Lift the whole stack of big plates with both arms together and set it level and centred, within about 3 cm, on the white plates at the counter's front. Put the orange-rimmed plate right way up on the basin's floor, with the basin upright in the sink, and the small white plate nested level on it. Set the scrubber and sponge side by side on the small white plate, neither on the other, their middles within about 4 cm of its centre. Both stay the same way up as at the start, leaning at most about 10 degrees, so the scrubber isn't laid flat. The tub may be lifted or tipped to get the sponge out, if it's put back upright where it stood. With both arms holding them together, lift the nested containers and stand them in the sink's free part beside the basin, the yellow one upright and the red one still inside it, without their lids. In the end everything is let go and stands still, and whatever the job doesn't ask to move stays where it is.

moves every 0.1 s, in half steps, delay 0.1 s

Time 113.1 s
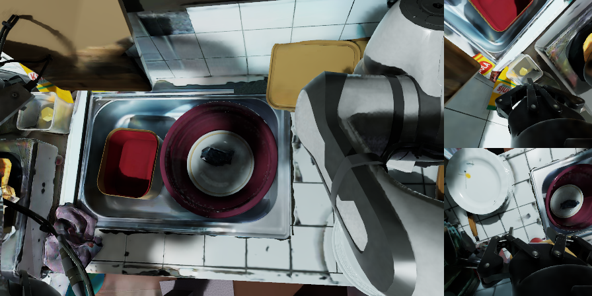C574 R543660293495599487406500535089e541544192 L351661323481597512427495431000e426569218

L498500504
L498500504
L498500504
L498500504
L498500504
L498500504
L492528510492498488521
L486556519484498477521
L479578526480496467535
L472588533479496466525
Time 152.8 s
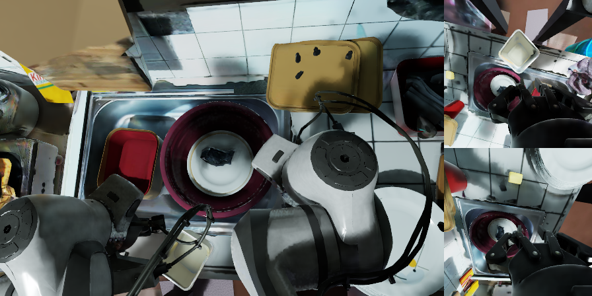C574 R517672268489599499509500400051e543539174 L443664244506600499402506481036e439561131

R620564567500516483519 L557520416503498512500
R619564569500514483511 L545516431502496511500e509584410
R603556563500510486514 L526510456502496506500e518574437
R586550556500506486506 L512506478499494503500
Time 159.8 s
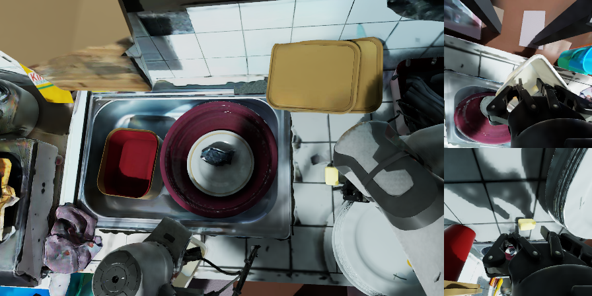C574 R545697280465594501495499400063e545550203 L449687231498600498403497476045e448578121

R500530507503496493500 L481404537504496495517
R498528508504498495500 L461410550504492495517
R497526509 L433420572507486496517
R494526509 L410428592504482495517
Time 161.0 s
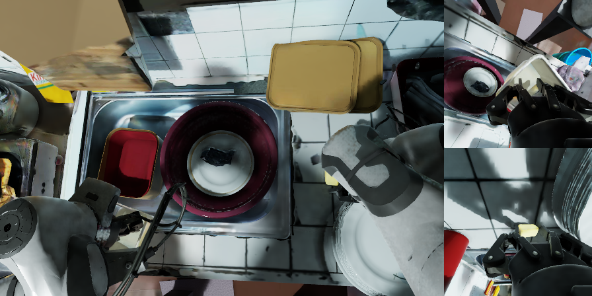C574 R544703279467594499496498400063e544552207 L423670245495600496409494460045e453573135

L503486519508500497517
L505486521508502497517
L505484521508502497517
R499496506502500499500 L488476537508498497517
R499492510504500499500 L473468549508496497517
R499492510504500499489 L447456572507494496517
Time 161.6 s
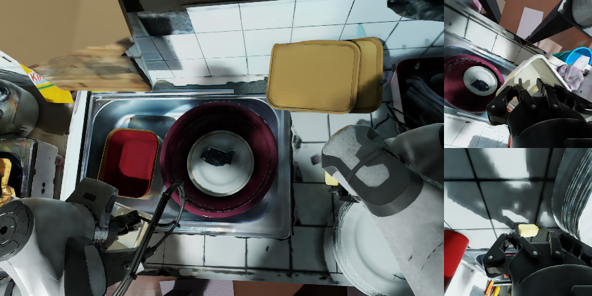C574 R544703280467594499496498400063e544552207 L422668247495600498409495458045e453573136

R498492508504500499489 L422448588507492496517
R499494506504500499481 L407442601506490494517
R499496503503500498491 L404442608503490491517
R498496501502500499478 L405448610502490489517
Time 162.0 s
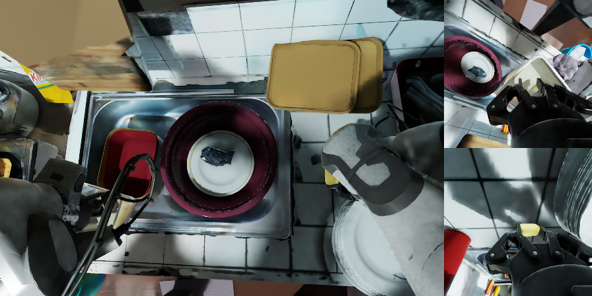C574 R544703281467594500496499400047e544552207 L411661257495600502412497452045e456572146

R499498498502500499487 L407452613502490489517
R499498498502500499460 L405458617502492489517
R498500494502500499468 L403464621501492490517
R498500494502500499470 L399472626500494493517
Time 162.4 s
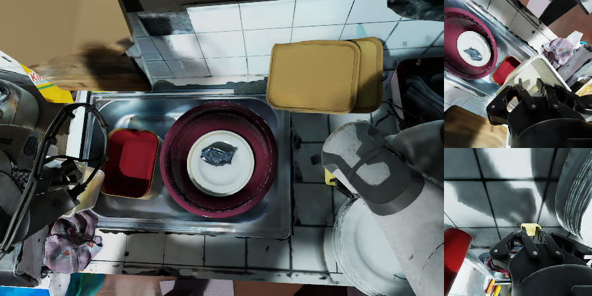C574 R544702281467594501496499400025e544552207 L395654271497600503417499445045e453566166

R498500494502500499478 L397476630500494493517
R498502494500500500486 L395478634502494492517
R498500494500500500486 L393478635502494492517
R497492495500500500486 L396482635503492491517
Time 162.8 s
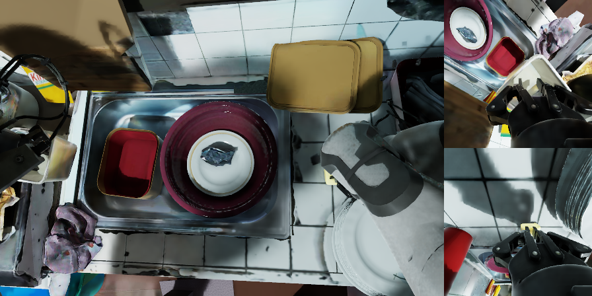C574 R544702281468595501497500400014e544552207 L378651287497600502420499440045e444561187

R496484498 L397484634504492492517
R496476501 L407494630503496493517
R496468505 L415502625501498494517
R496462508 L427516614501502494517
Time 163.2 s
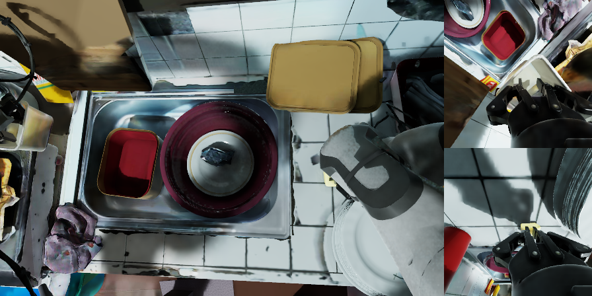C574 R543702280468595501497500400014e544551206 L361652305498600503423501436046e431562207

R497458507 L435528604499502496517
R498464504 L450550584498502497517
R498472501 L466568568498502497517
R500478500 L482586553499502496517
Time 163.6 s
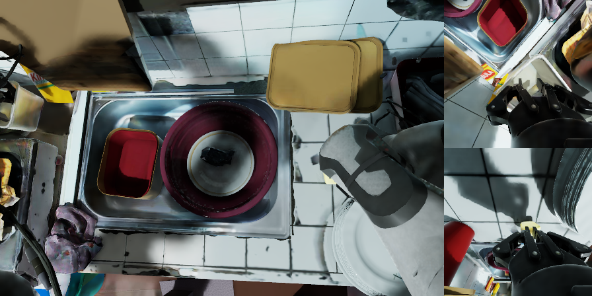C574 R543698281468595502498502400014e544550204 L350657318499600503424501435046e420567220

R500484500 L490594543499504496517
R501486502 L493590536501504497517
R501490502 L489580534504504499517
R502494503 L488570532506504498517
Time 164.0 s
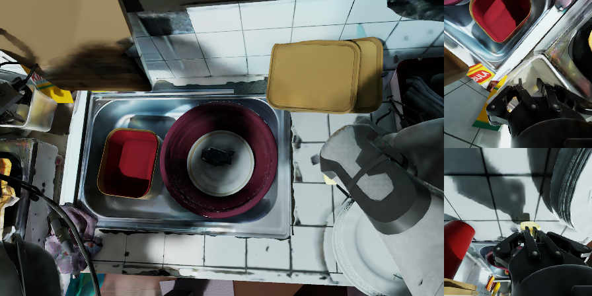C574 R543696281468595501497500400014e544549202 L349671321500600500424500435046e419576227

R501498504 L490564528506504498517
R501502504 L491558526508504497517
R501502504 L491554526508504497517
R501502504 L492544524508504497517
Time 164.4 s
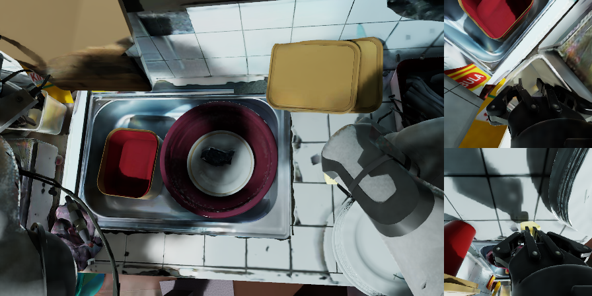C574 R543696281468595501496500400014e544549202 L349683322499600500424499435046e419582231

R501502504 L494534523508504497517
R501502504 L494526523508504497517
R501504504 L496524522507504496517
R499504503 L496516522507504496517
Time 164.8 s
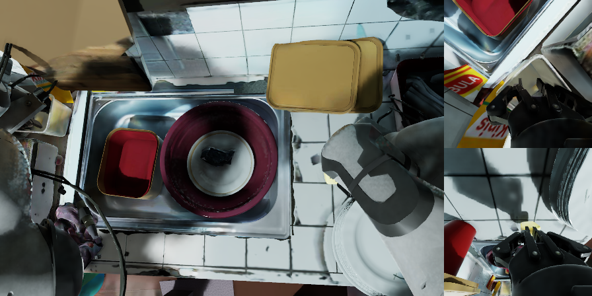C574 R543695281468595501496500400014e544549202 L348687323499600500424499435046e419584232

R501504502 L496508522507502496517
R501504502 L497508521507502496517e482496505
R501504502 L499504520508502497517e482494502
R501504502 L498502518508502497517
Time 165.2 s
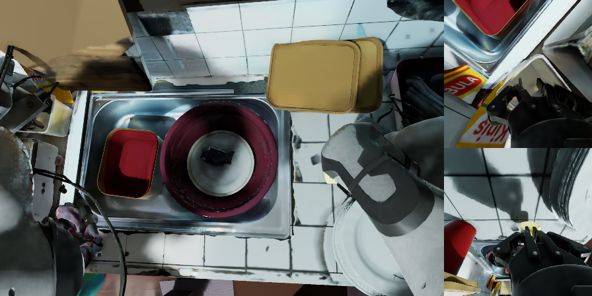C574 R543695281468595501496500400014e544549202 L348689323499600500424499436046e418585233

R501504502 L498498518507502496517
L500494514507502496517
L502494511504502495517
L503494505504502495517
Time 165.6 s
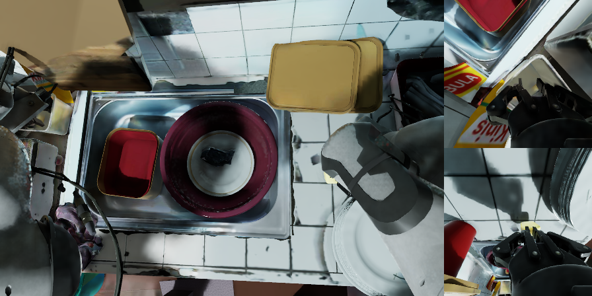C574 R543696281468595501496500400014e544549202 L347690325499600502423500436046e417585234

L506494501502502496517
L506496498502500499517
L505498497500500500517
L504502495500500500517
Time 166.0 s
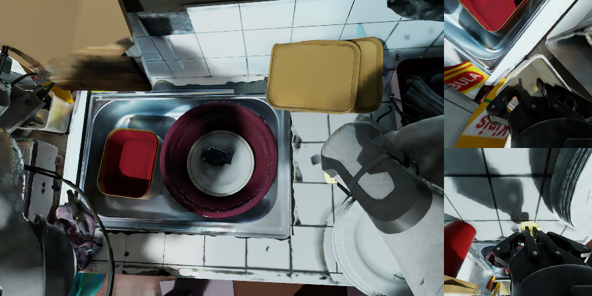C574 R543696282468595501496500400014e544549202 L348688326500600503423502437046e416584233

L501504494500500500517
L500504493498500501517
L498502494500500500517
L499500496500500500517
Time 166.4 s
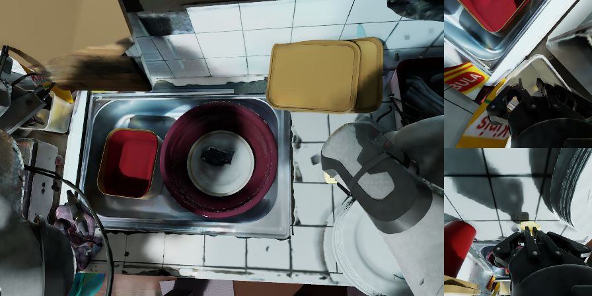C574 R543696282468595501496500400014e544549202 L348689326501600503423503437046e416584233

L501500497500500500517
L502498499500500500517
L502498499500500500517
L502498499500500500517
R497498499501500490490 L501492502497500502517
R496496501500500478490 L502486503495500503517
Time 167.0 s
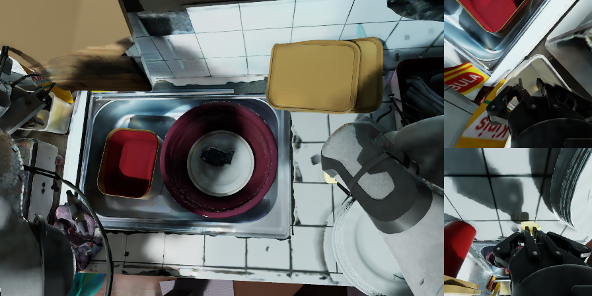C574 R543696282468595501497500400014e544549202 L348689326501600503423503437046e416584233

R492494503500500461490 L502482506492500506517
R485490503501502448490 L500478507488498508517
R479486502501502441490 L498484504488498508517
R476484497503502440490 L496492498487498506517
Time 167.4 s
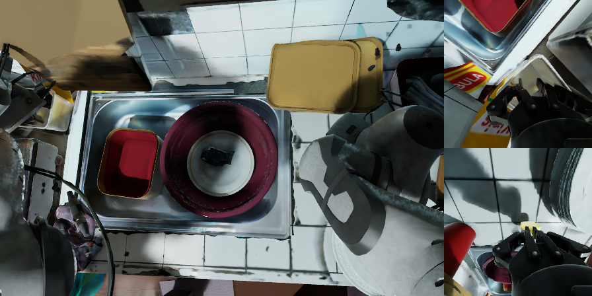C574 R543696283487599498498497400014e540549202 L349687327500600504422502437046e416584233

R479482497505502439490 L494500492489498505517
R483484497506502441490 L492506488489496505517
R485490496504504442490 L491510487489496505517
R487494499503504440490 L491514487489496505517
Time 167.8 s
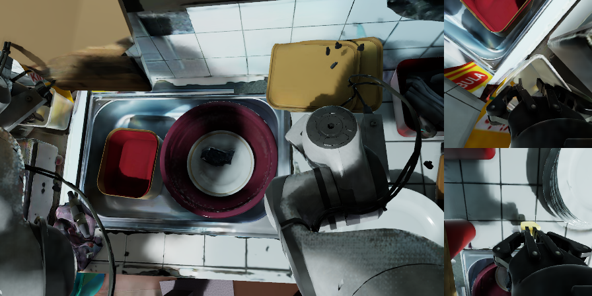C574 R541694283521598498498498400014e531549200 L349686328499600503422502437046e416584233

R490500507502504438490 L491514487489496505517
R490504514501502437490 L492512488489496505517
R488508518501502434490 L492510488489496505517
R488512518501500434490 L493508490489496505517
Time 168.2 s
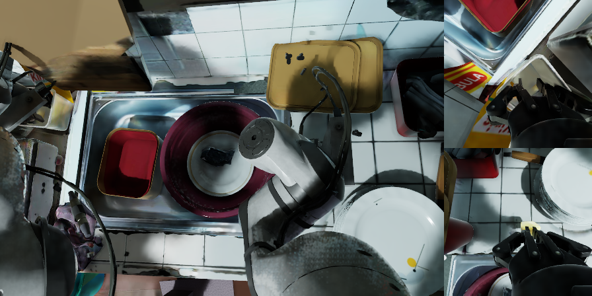C574 R539692281549587497497498400014e521552200 L349687327499600503422501437046e416584233

R486514519501500434490 L493508490489496505517
R486516519501500434490 L493508490489498505517
R487516521500498432490 L493506493491498504517
R487516521500498432490 L493504500495498503517
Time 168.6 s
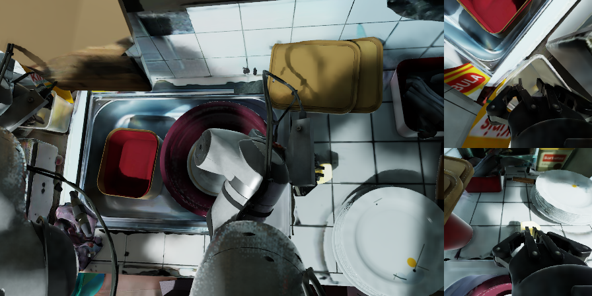C574 R538692281575566496496498400014e506561203 L349688326499600501423499437046e417585233

R485520520500498435490 L493504500495500503517
R482524517502498438490 L493504500497500502517
R486530514503498457490 L494506499498500501517
R486534512502498474490 L496504501500500500517
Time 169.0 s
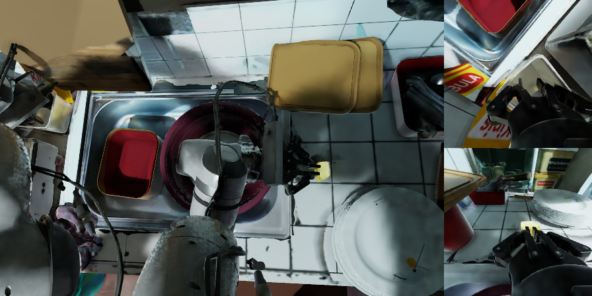C574 R537693283592540496496499400014e492576206 L348688326497600498423496436046e417586234

R491532508499500488490 L498498504502500499517
R493528504 L501492504503500498517
R494528502 L502490506503500498517
R495530496 L502492503502500496517
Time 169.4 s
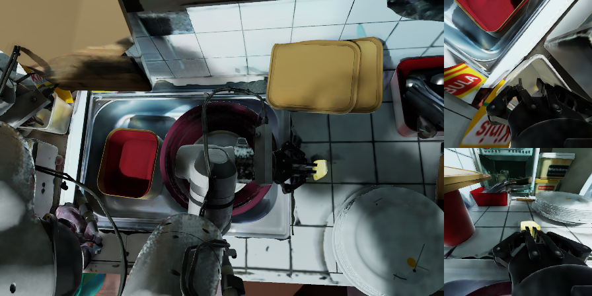C574 R536696285595531498498500400013e487585208 L347689326496600497423495436046e417587234

R496528493 L506496501502500496517
R494526492 L507496500502500496517
R493522490 L507498500502500496517
R492520491 L509498499501500497517
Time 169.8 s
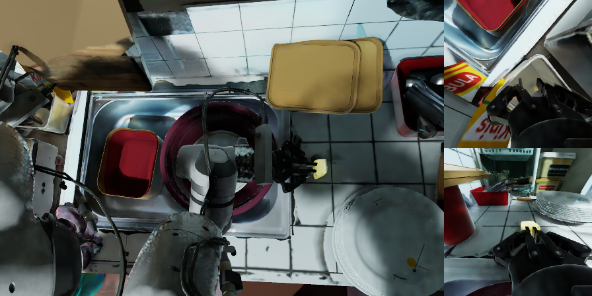C574 R536697285595531498498500400013e487586208 L347688326496600498423495436046e417587234

R492520491501504504514 L509498499501500497517
R493520490501504504509 L507500500501500497517
R494516492499504503509 L504500499501500497517
R497512492 L504502499502500499517
